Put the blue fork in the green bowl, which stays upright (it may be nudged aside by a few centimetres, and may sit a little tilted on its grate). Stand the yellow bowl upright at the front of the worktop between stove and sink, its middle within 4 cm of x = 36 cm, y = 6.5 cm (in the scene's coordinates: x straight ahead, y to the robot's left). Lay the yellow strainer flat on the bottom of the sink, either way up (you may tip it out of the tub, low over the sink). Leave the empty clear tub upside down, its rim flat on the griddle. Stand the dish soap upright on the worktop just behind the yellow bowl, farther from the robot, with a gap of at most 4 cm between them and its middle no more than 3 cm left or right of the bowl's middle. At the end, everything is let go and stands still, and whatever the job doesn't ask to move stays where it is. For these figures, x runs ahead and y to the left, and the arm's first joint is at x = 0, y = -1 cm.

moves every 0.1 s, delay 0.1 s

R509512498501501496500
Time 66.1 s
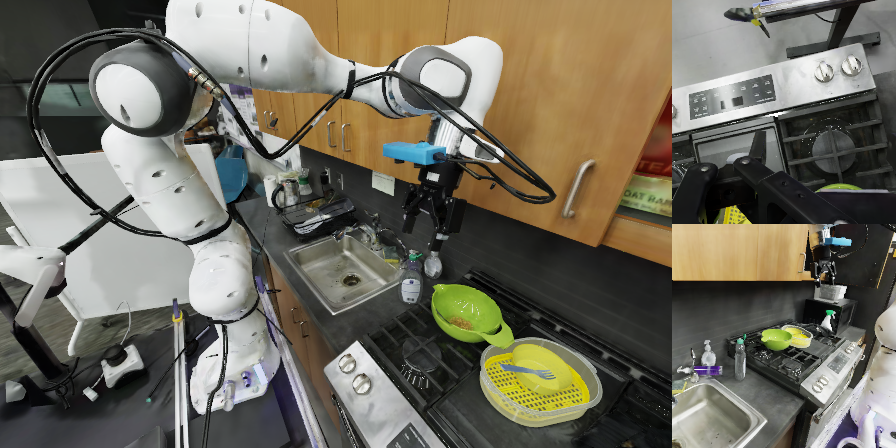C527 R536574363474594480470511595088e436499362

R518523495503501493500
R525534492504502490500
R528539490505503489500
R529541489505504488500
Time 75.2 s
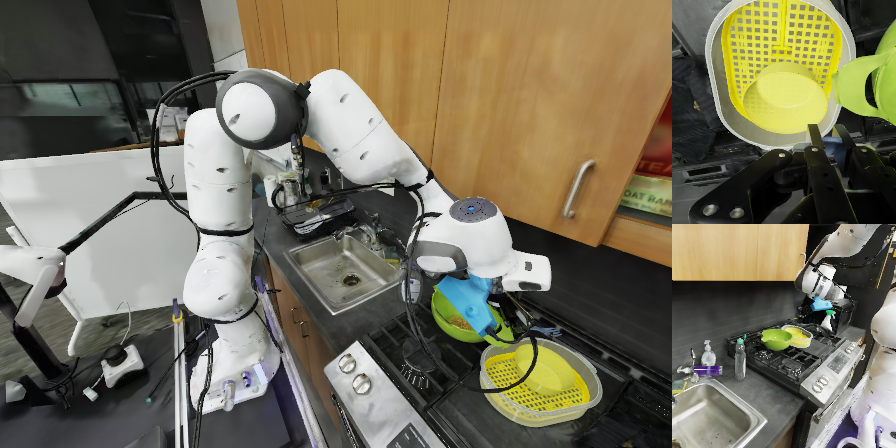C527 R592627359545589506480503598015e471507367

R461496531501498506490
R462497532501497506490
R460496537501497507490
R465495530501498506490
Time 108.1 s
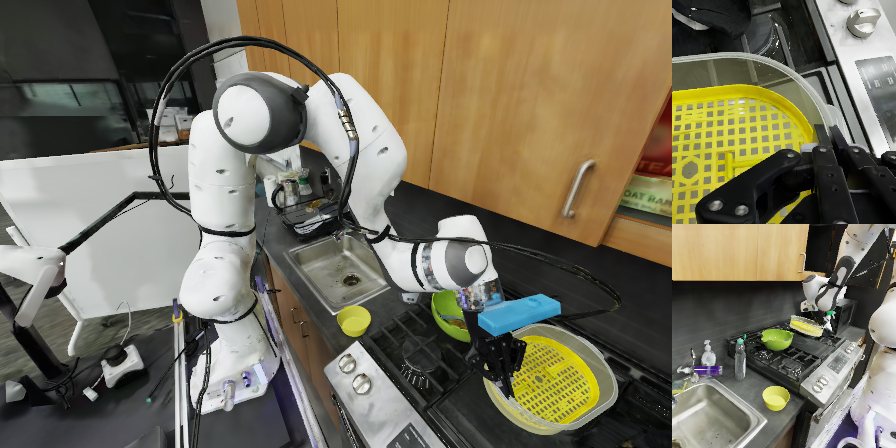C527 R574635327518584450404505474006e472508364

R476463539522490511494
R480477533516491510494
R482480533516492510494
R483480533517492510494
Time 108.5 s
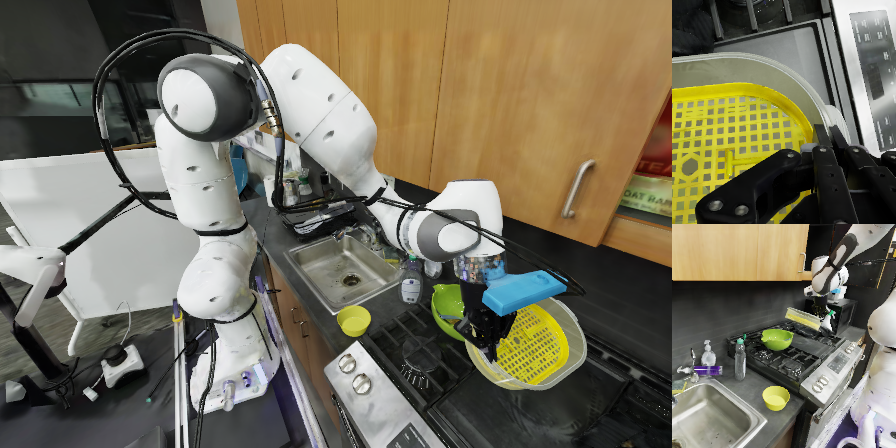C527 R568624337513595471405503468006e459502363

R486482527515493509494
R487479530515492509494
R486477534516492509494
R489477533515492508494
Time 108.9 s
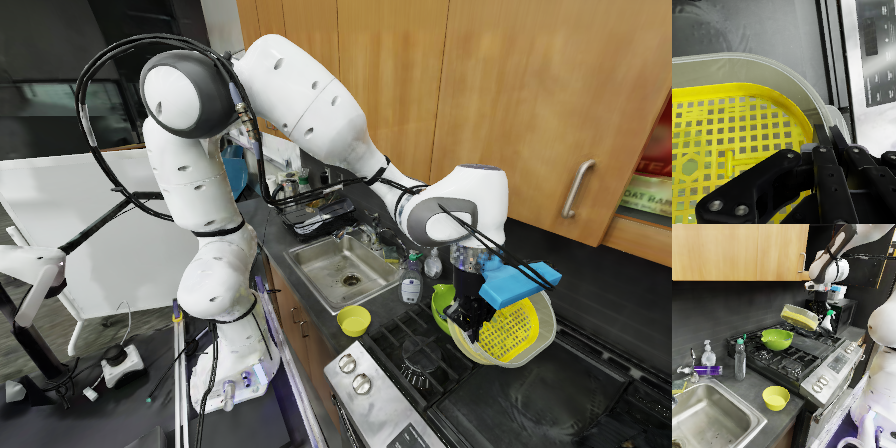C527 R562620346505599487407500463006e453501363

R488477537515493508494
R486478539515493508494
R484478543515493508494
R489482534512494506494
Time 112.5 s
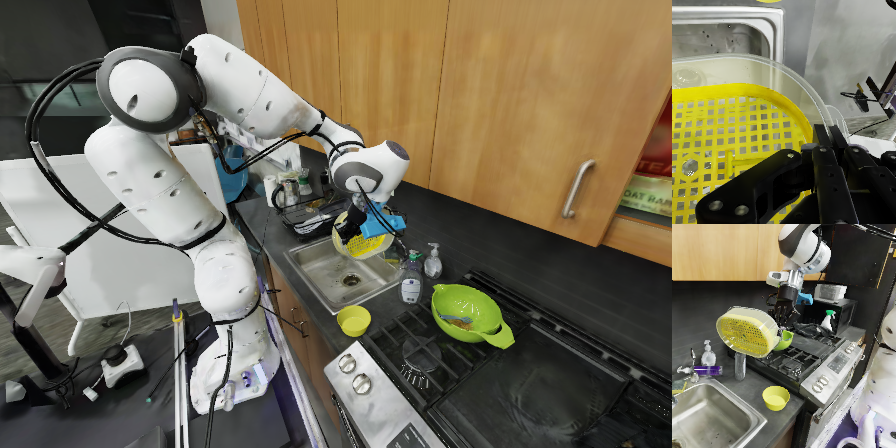C527 R498612433461587531418483445006e429499364

R484508536501499502494
R484513538501499503494
R482518541501499504494
R487516536501500504494
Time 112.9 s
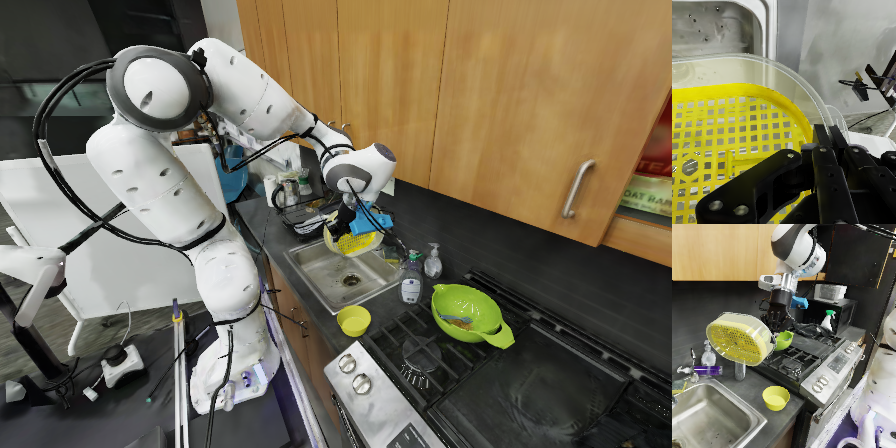C527 R491615441459586530419480444006e430499365

R488521535501500504494
R490526535501500503494
R489530538501500503494
R492525533501500503494
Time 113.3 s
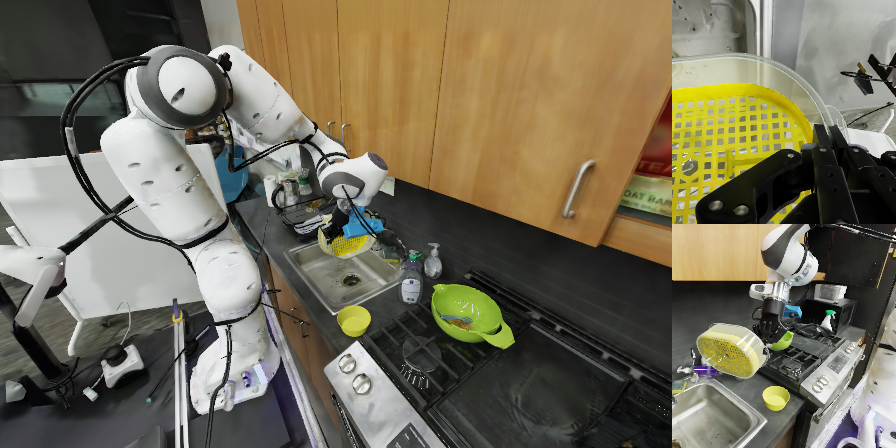C527 R485622449456585529420478444006e435499369

R493529532501501503494
R496533531501501503494
R497538533502501504494
R499532530502500503494
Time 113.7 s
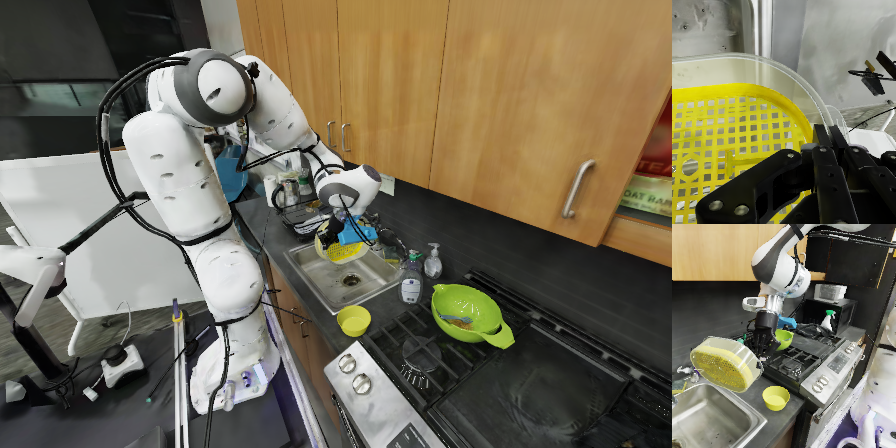C527 R481631454454584528420475445006e443500375

R502535529503500503494
R505538529503500503494
R505542530504500503494
R505536528504499502494
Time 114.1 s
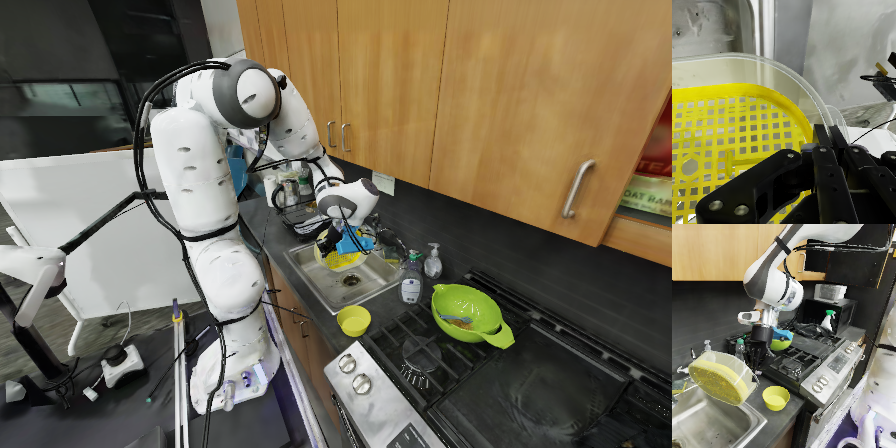C527 R479642458453584528420472447006e451502382

R505539528504499502494
R506541528503499502494
R506545529504500502494
R505538527504500502494
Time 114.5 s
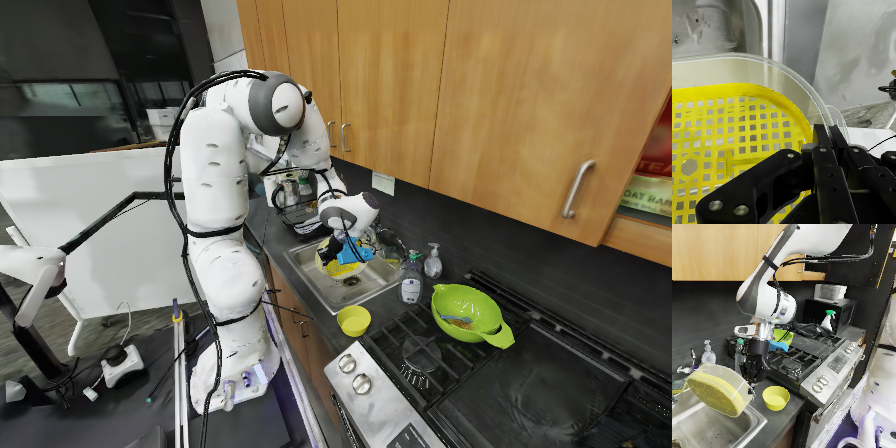C527 R479654460452583528420471448006e461506389

R504540529504500503494
R504543530504500503494
R504546533504500502494
R504540530504500502494
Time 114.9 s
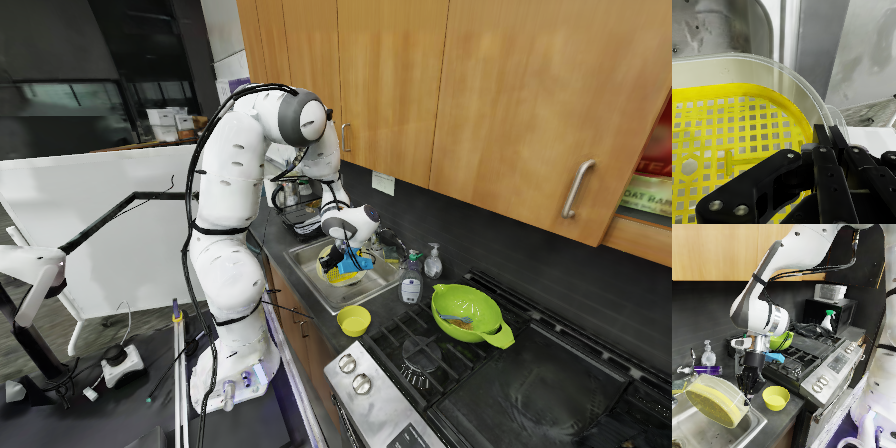C527 R479665464451582528420469449006e470513396

R500539536506500502494
R498537542507500503494
R496538548508500503494
R498531542507500503494
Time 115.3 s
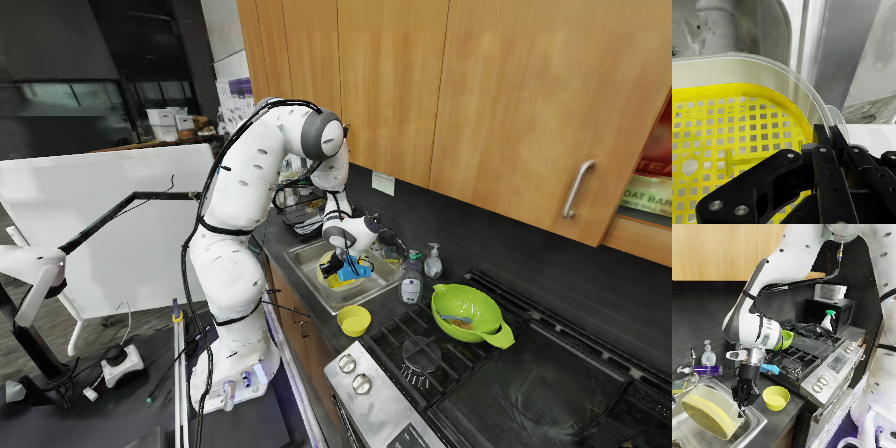C527 R478675469449581530420468449006e478521403

R496528546508500503494
R494524551509500503494
R492522557510501504494
R493518551509501503494
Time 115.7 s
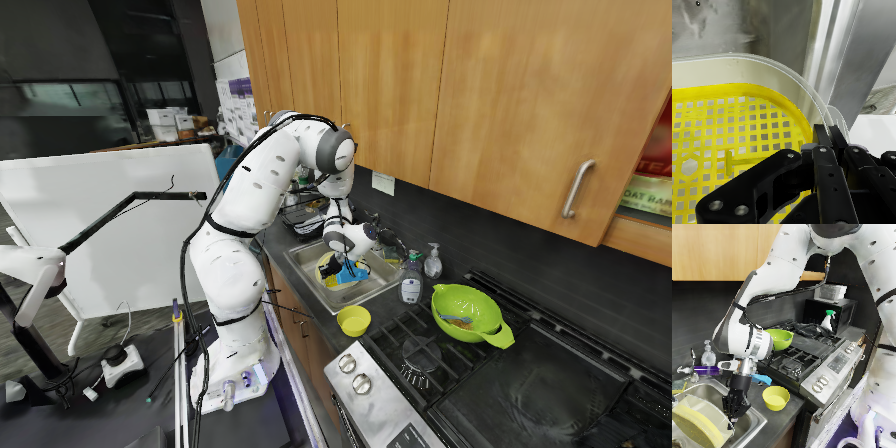C527 R475682478446578533421468448006e483529408

R493518552510501504494
R492518553511501504494
R490518558512501505494
R493516550511501504494
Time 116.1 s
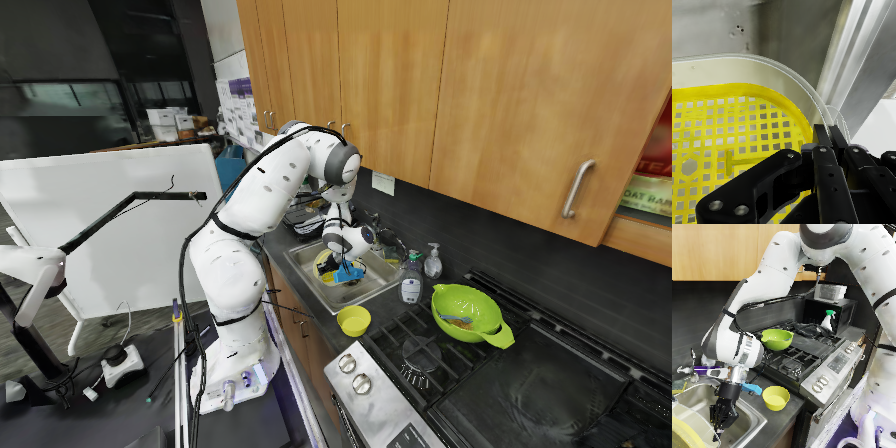C527 R471685490444573538422468446006e487536412

R492513551514503508494
R493510550516504511494
R495506547516505512494
R497503544518505514494
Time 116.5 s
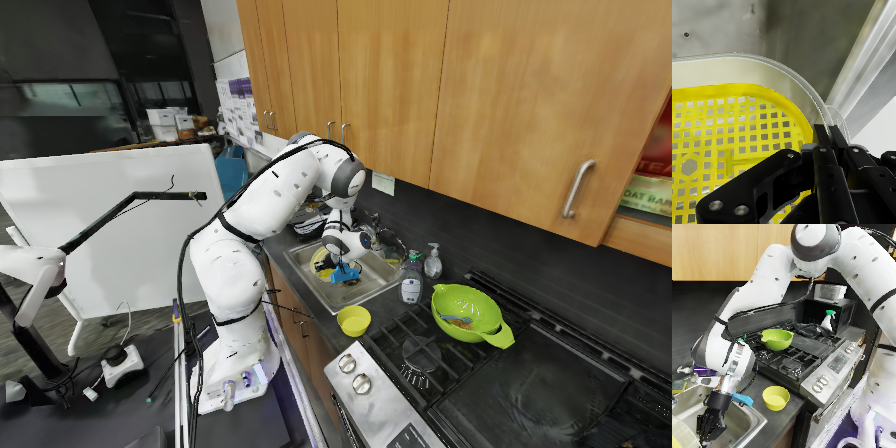C527 R467689500440566545423467445006e491545415

R499499540518506515494
R501497536518506515494
R503497531515505512494
R504495529516506513494
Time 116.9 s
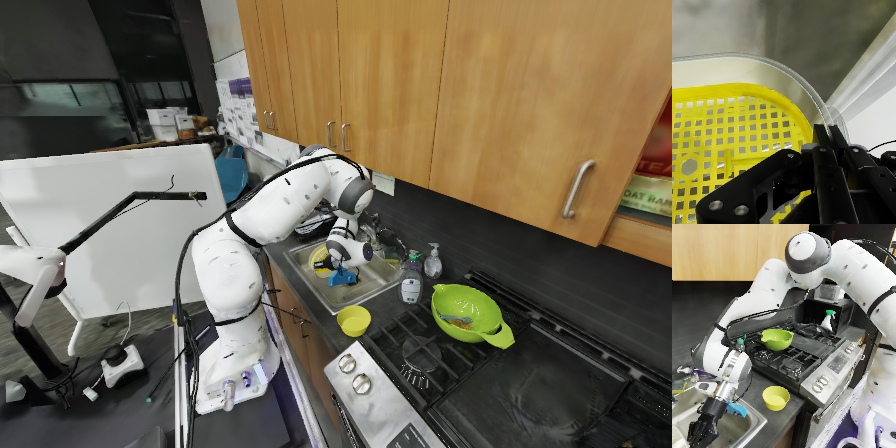C527 R464690507435553553425464444006e496554414

R505493528517507515494
R505492527517507515494
R509493525519509517494
R511493524520510519494
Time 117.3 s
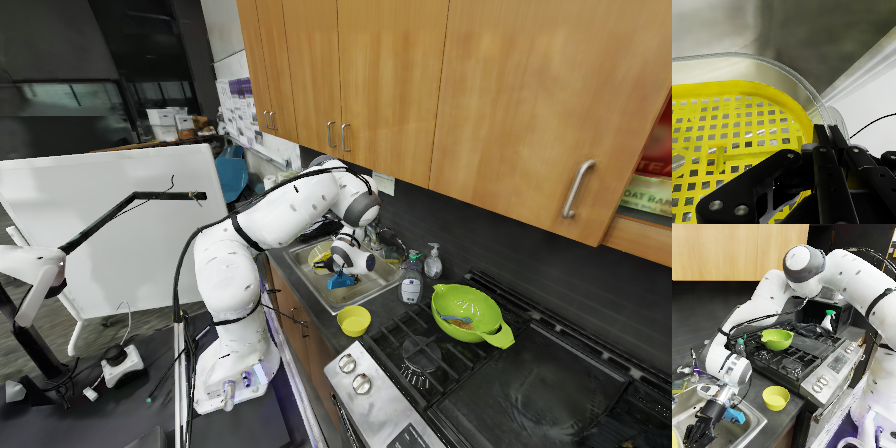C527 R464689511431540561428460444006e501562412

R512493522519510518494
R513494521518510515494
R512495520514508510494
R510494518511506506494
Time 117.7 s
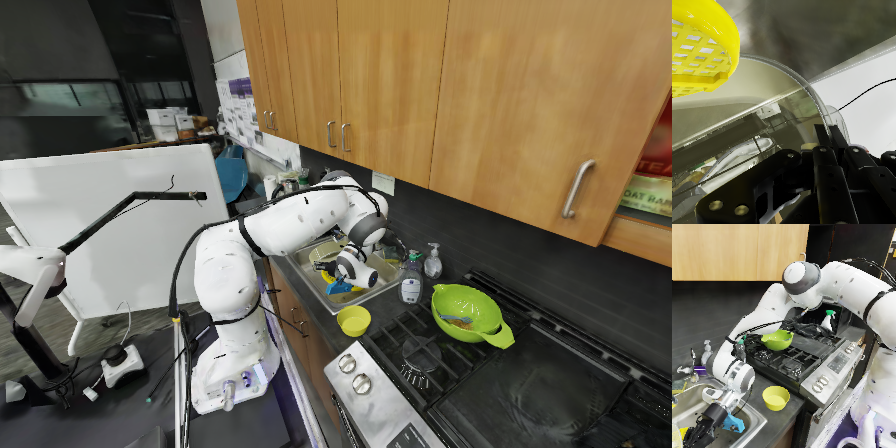C527 R464688513430522568431455443006e506571408

R509493517509505503494
R508492515508504502494
R508492514507503502494
R508494512507503502494
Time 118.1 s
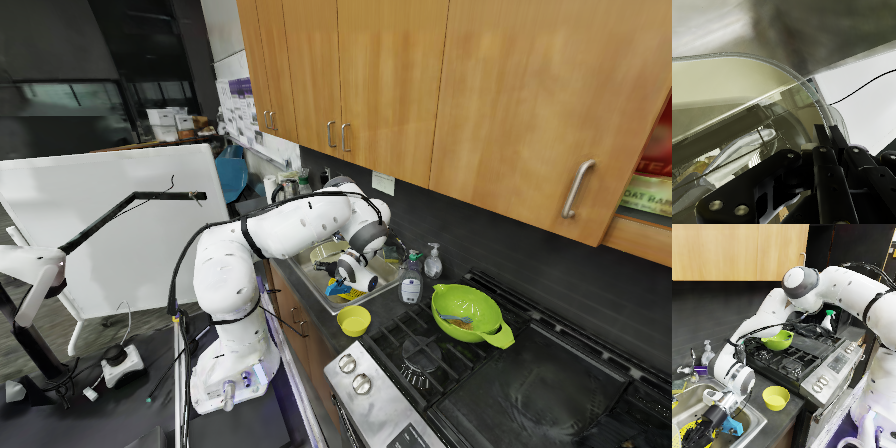C527 R465688515431517571431455443006e507575407

R507496509506503501494
R505499505504502501494
R502500502
hold
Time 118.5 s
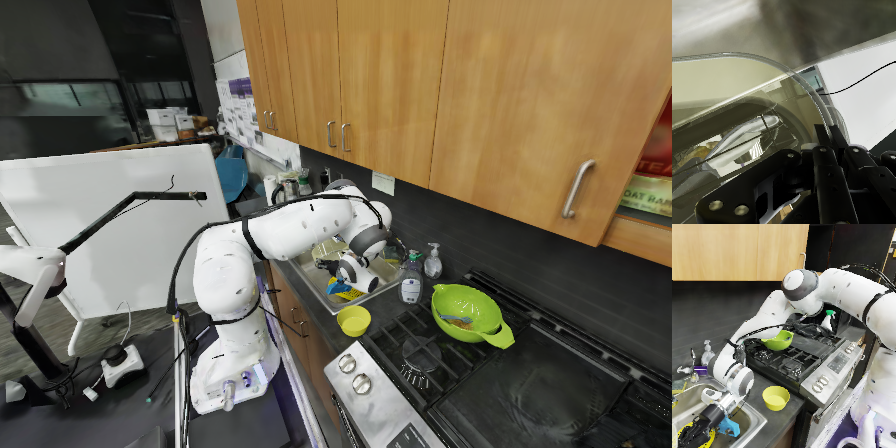C527 R467687517433513573430457443006e507577406

hold
hold
hold
hold
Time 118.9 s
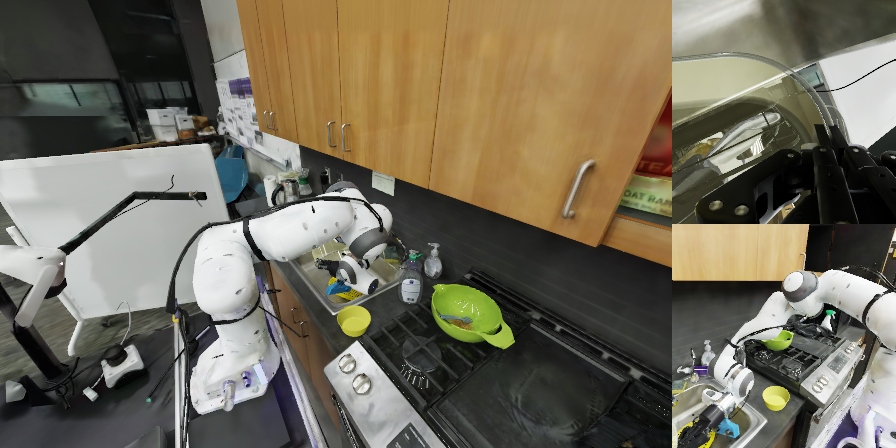C527 R467687517433512574430458443006e507578406

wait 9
R499501498
R499501498
R498501498
R498502498
R499502494495498497494
R499503491492496493494
R500503486487494489494
R500501483484492485494
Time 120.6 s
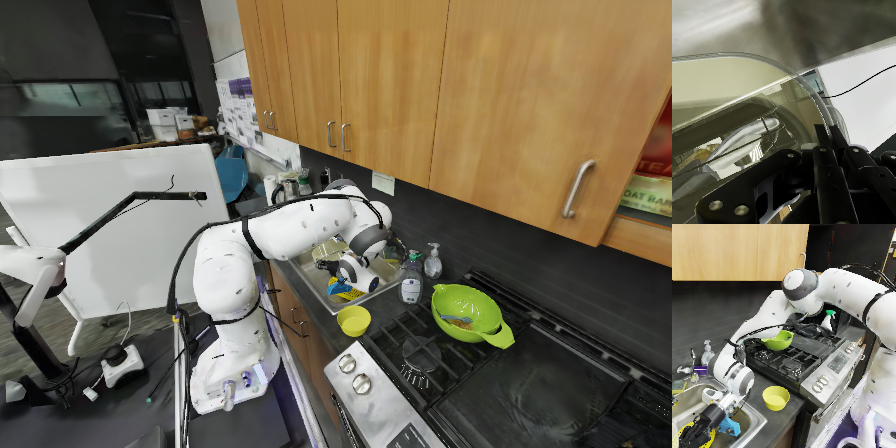C527 R467687516432516572429458443006e507575407

R502500477482491483494
R503498471480490482494
R506496462482491484494
R509495454484493487494
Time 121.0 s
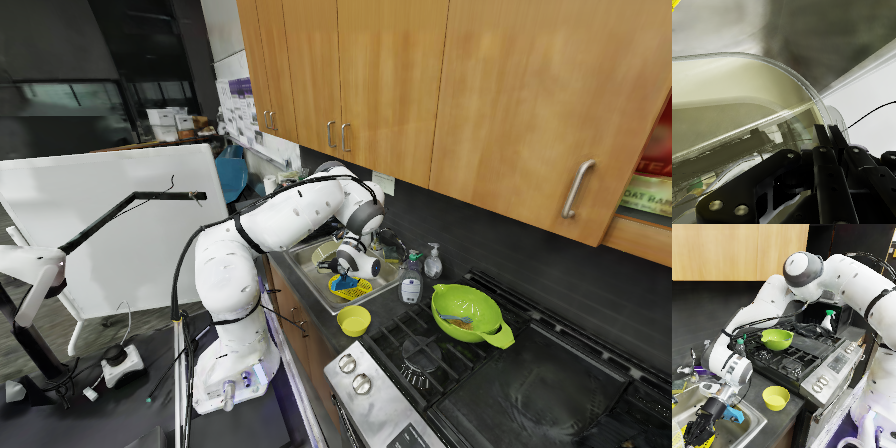C527 R468688510431538561428460443006e503563410

R512495448485495490494
R509497458489497493494
R509495458490498494494
R508494458490498494494
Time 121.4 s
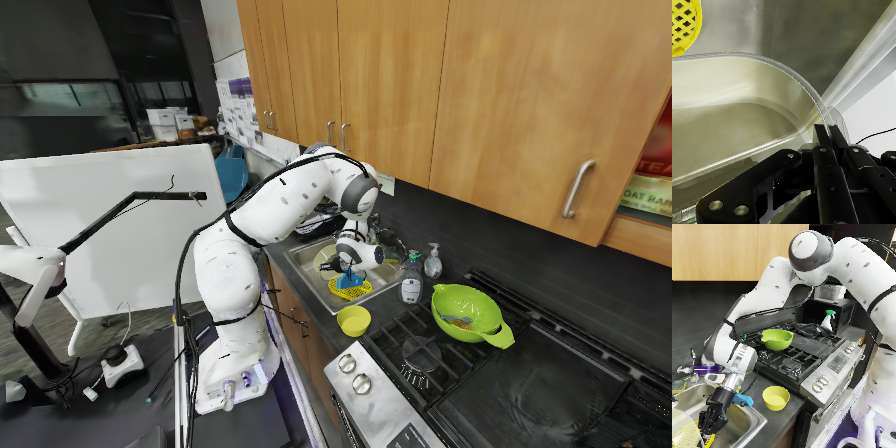C527 R472687498432553551427461444006e498550409

R508492454490497494494
R506492463492498495494
R505486463492498495494
R504482462492498495494
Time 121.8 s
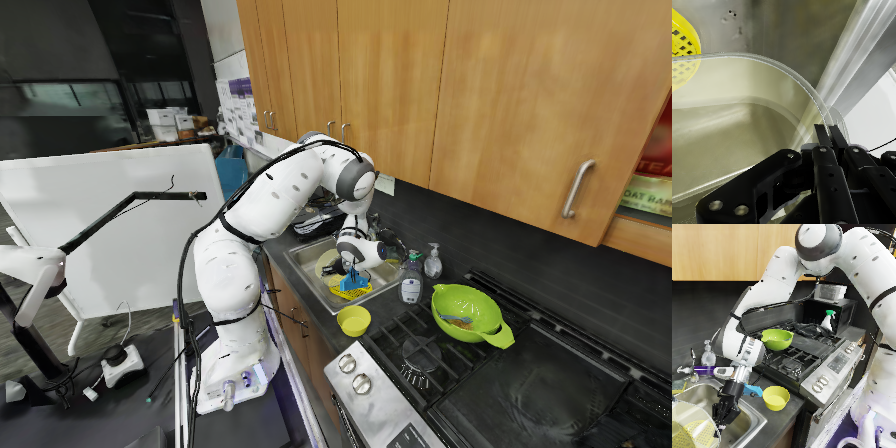C527 R475685486434560544427460445006e495541407

R505479457491497495494
R504482466493498496494
R504468464494499496494
R503454462495498496494
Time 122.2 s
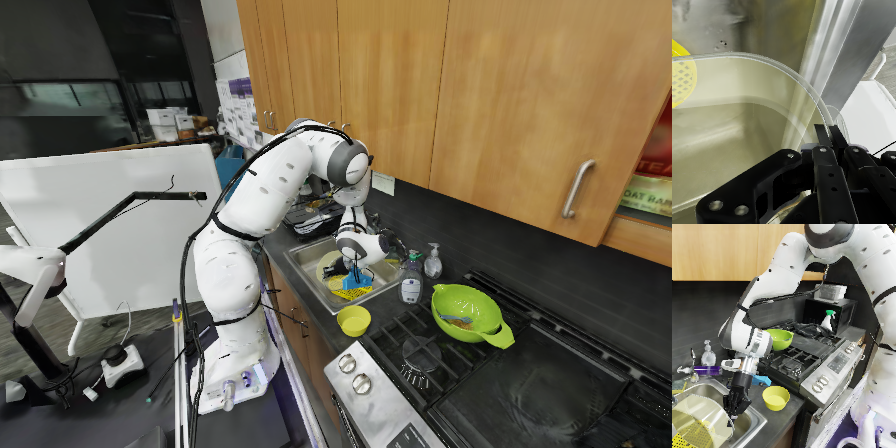C527 R477680476436567538426460446006e490532403

R503437465496498497494
R503424469
R503416473500500499494
R502415474501500498494
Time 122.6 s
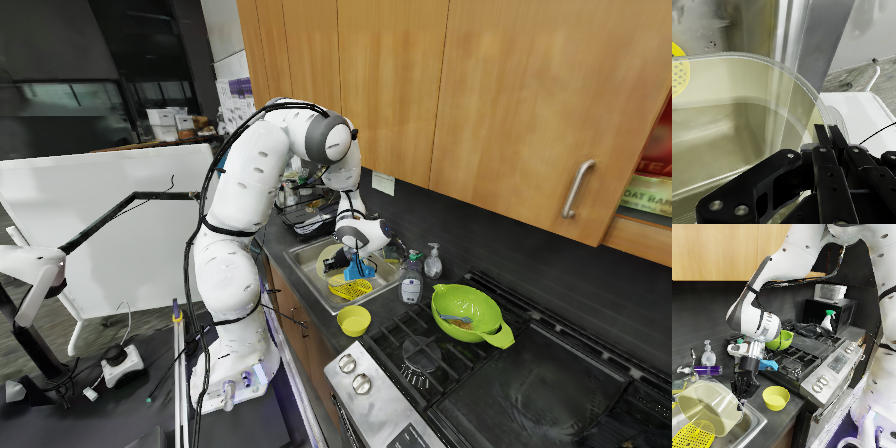C527 R479664468438570535426461445006e479518396

R502417474
R502419474501500498494
R505422472
R509424469501501498494
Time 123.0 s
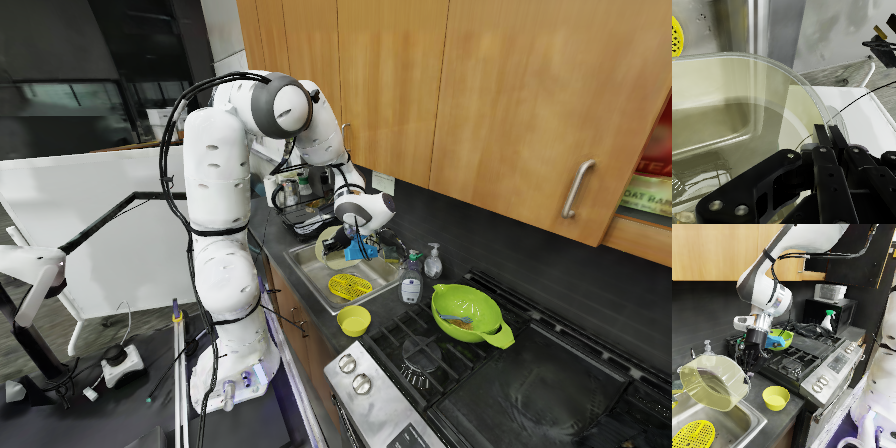C527 R481639463439571535426464444006e461505384

R517431462502502497494
R524437457503503497494
R527452456503503497494
R528466457503503498494
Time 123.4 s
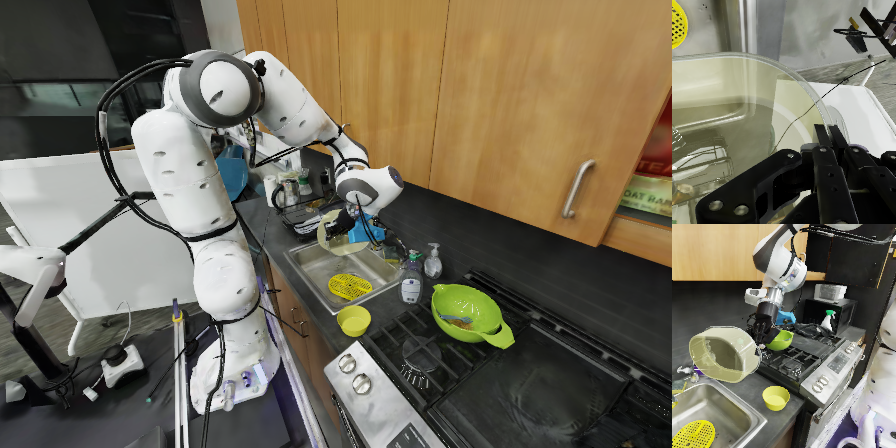C527 R486618453442572537424468444006e445500374

R528476461504503498494
R520486472504501499494
R522491472504500499494
R525493470504500498494
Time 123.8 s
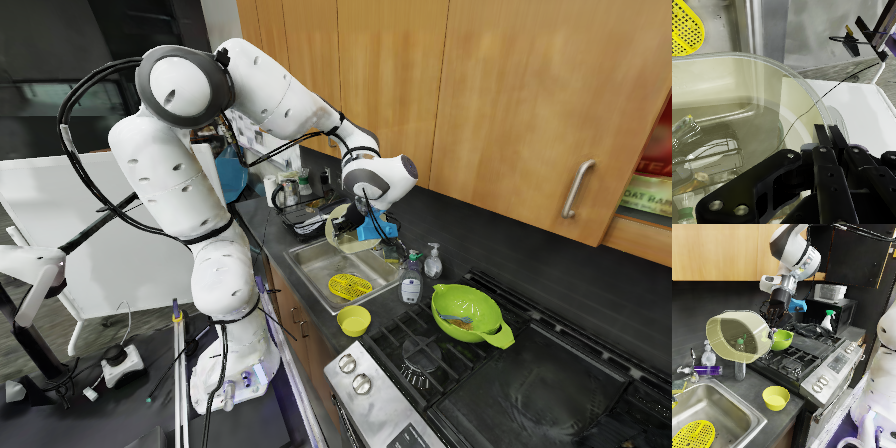C527 R493610442445573541421471446006e438499369

R530493466505500498494
R526493473505500498494
R528492472505500498494
R530491471505500498494
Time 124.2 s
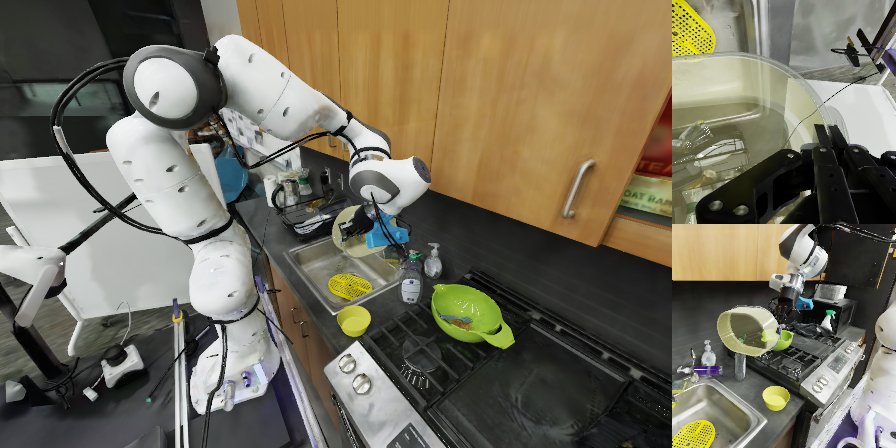C527 R499609432448573544419474447006e437499368

R534490467505500498494
R530491473504500498494
R531493472504500499494
R532494470504500499494
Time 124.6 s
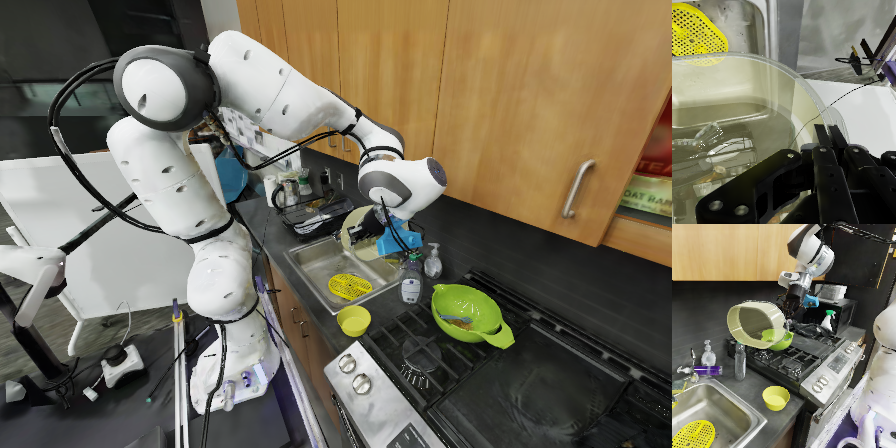C527 R506607423451573547417478449006e438499366

R536495466505500499494
R532497472504499499494
R533499470504499500494
R534501469504499500494
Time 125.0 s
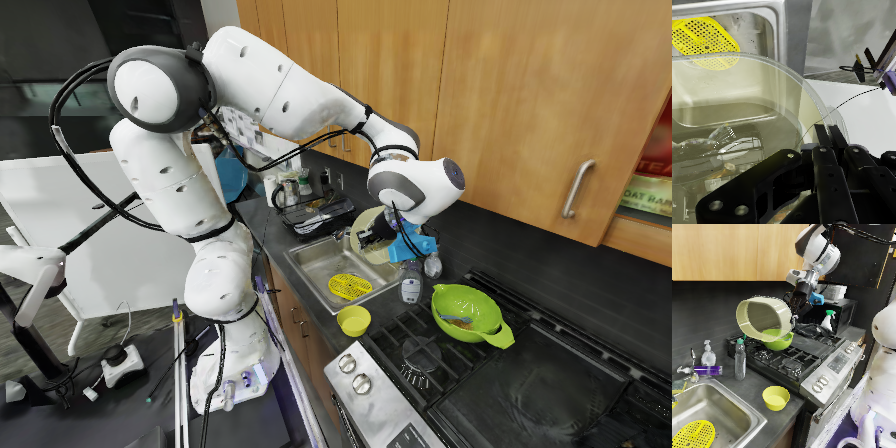C527 R513605414454574550415481450006e439499365

R537502465504499500494
R533502471504499500494
R534503469504499500494
R535504466503498500494
